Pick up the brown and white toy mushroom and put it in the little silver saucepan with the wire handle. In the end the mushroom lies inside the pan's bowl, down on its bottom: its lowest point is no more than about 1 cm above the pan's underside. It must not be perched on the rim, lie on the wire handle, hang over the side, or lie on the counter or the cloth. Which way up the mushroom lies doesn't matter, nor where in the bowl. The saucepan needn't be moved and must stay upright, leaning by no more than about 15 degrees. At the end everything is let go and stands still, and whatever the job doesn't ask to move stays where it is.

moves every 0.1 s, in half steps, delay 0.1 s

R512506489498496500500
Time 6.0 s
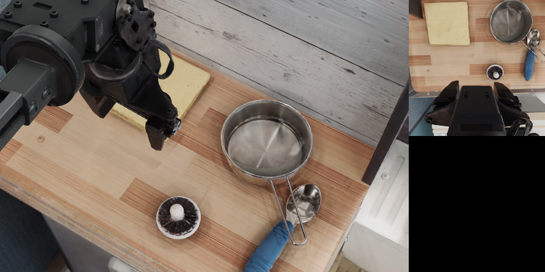C559 R486622331504600508416500554057

R523512477496492502500
R535530466494490504500
R542542458492488506500
R534564464490492504500
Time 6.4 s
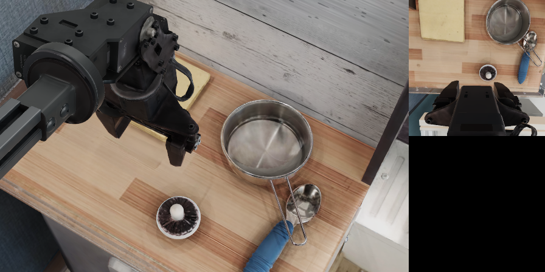C559 R491626325503600505410500543057

R523582477492496504500
R509582484492496504500
R504568490494502504500
R500546496
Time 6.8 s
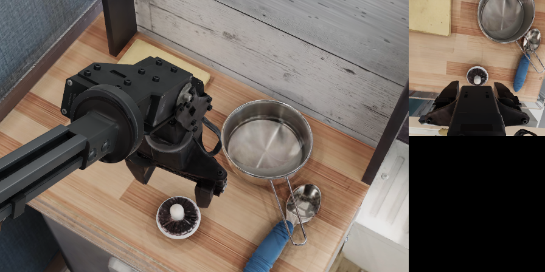C559 R495641323502600504409501541057

R498532496
R500516496
R498508496
R500504498
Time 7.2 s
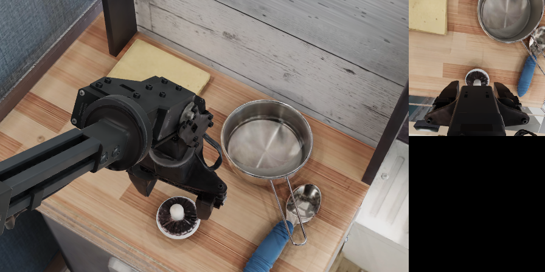C559 R495644323502600503409500541057

R500504498
R498504498
R498504498
R500504498
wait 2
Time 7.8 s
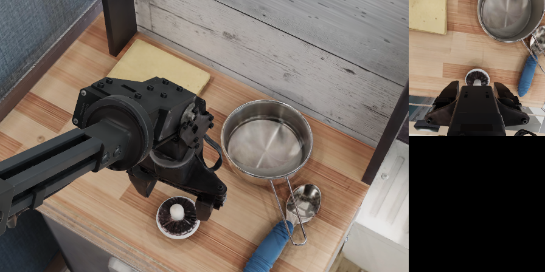C559 R495645322501600502409500541057

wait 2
R500512500
R500524500
R498538498
R498544498
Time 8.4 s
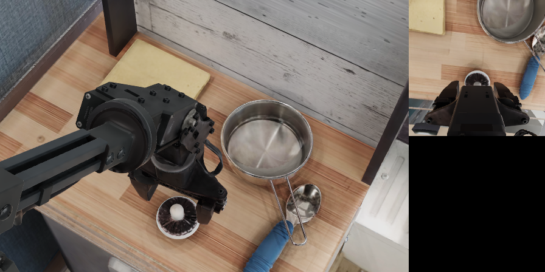C559 R495649323501600503409500541057

R498538498
R500532498
R500524500
R498518500
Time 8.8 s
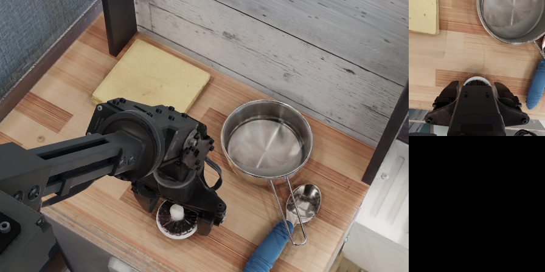C559 R495655323501600502409500541057

R500508500500500500477
R500502500500500500477
R500500500502500500488
R500500500502500500489
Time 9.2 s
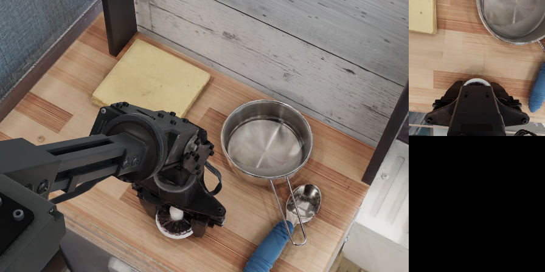C559 R495657323501600502409500542045

R500500500500500498489
R500500500500500498489
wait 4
R500484502
R500468500
R506446504
R510426510
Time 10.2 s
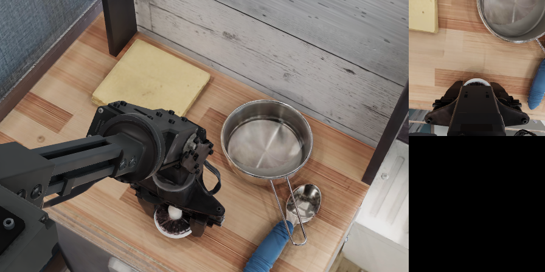C559 R494653321499600500409499542045

R534428535
R554438552
R569460559
R571482559
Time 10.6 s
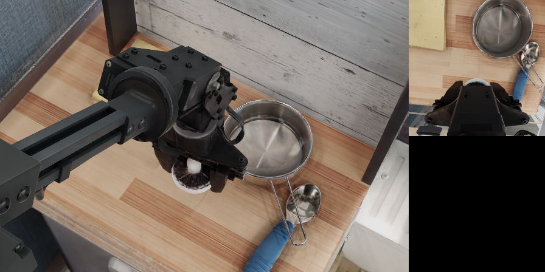C559 R503640332501600504409499542045

R569498557
R566508555
R552518542
R541526530
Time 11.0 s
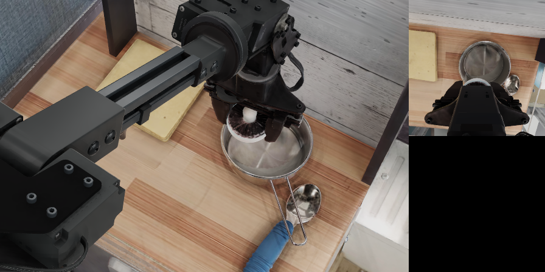C559 R515640343502600505409499542045

R523526515
R512522503
R506512498
R504500498
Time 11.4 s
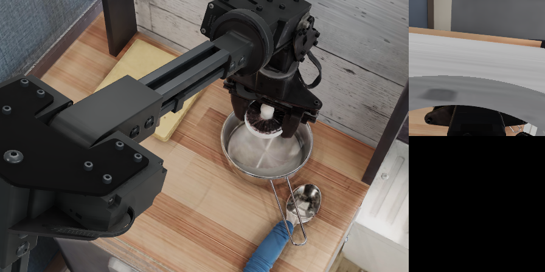C559 R518645345500600502409499542045

R504496500
R504496500
R504498498
R504498498
hold
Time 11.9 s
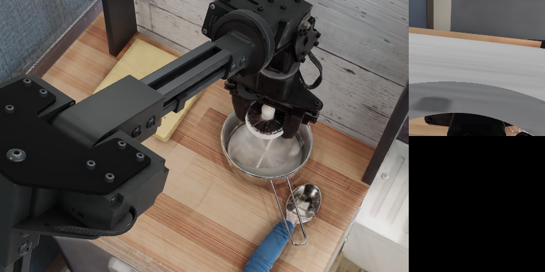C559 R518645345500600502409499542045

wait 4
R498514498
R498526496
R498540494
R498546494
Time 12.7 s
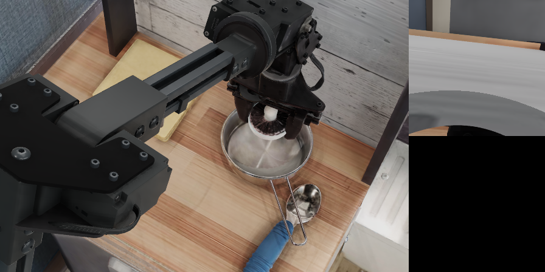C559 R519648346501600503409500542045

R496544494
R498536496
R498526498
R498518498
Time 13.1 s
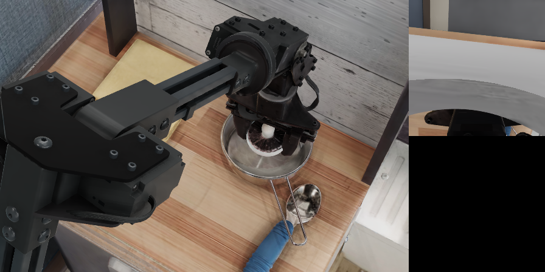C559 R519654345501600503409500542045

R498510498
R498506498
hold
hold
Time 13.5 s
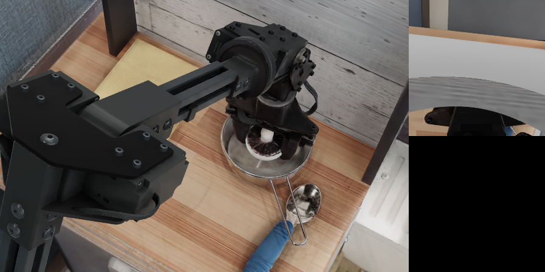C559 R519655345501600502409500542045

hold
hold
hold
hold
R500500500500500500514
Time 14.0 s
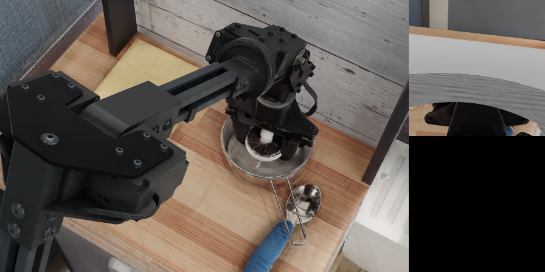C559 R519656345501600503409500542045

R500500500500500500508
R500500500500500500505
hold
hold
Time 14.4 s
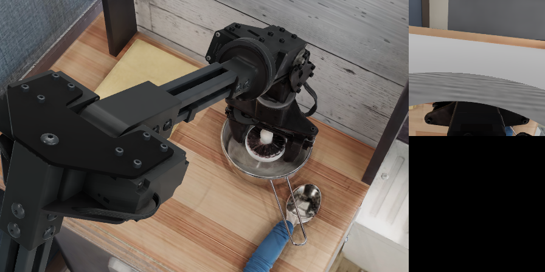C559 R519656345501600503409500542053

hold
R500486500
R500472500
R500450500
R500434500
R502426504
R502426504
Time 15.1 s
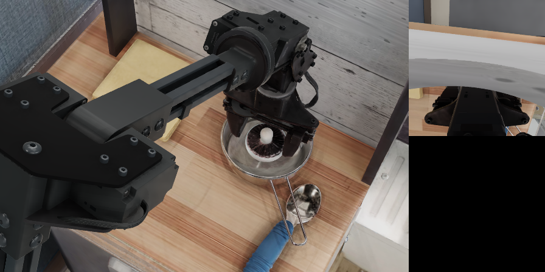C559 R518647344500600501409499542053

R502442502
R502456502
R500474500
R500484500
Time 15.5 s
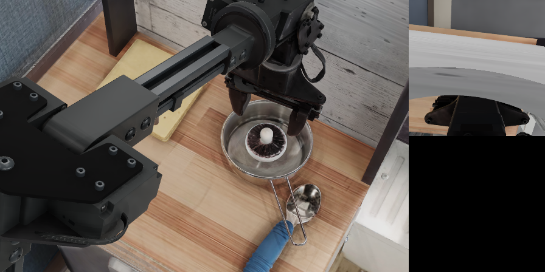C559 R518640344500600502409499542053

R500488500
R500488500
R500488498
R500488498
R502492500
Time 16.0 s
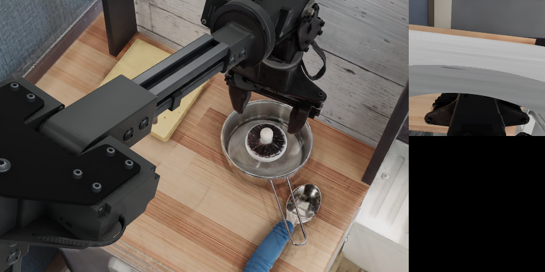C559 R518639344500600502409499542053

hold
hold
hold
hold
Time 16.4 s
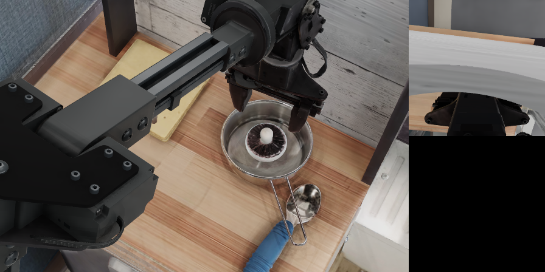C559 R518639344500600502409499542053

hold
hold
hold
hold
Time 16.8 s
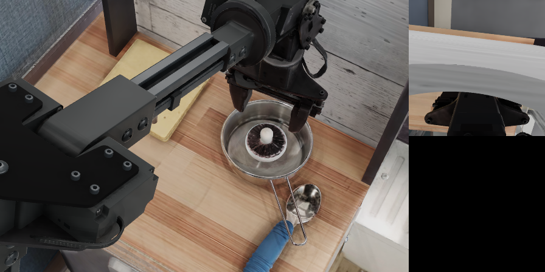C559 R518639344500600502409499542053

hold
hold
hold
hold
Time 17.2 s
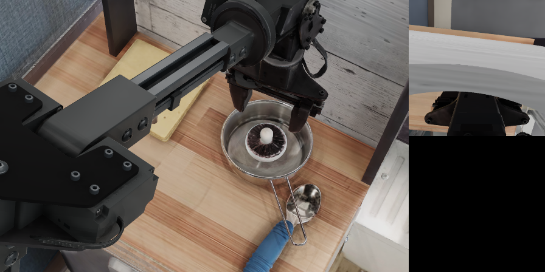C559 R518639344500600502409499542053

hold
hold
hold
hold
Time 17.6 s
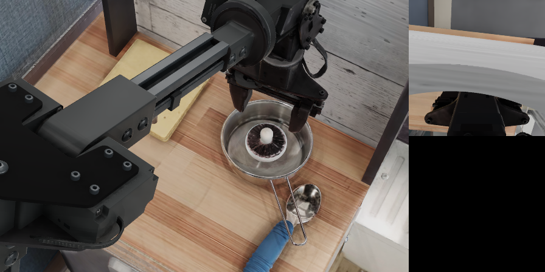C559 R518639344500600502409499542053

done
